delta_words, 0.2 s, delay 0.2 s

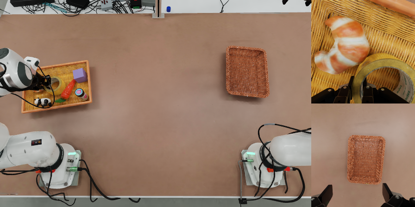R 539 555 614, -6 100 -2, 100 6 -5, 89. L -656 1000 462, -1 100 1, 85 0 52, 19. Camera 1042, -1 94 34, 100 1 0

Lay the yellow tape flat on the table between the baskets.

L right 4 up 68 near 3 tipnear 1 close 18
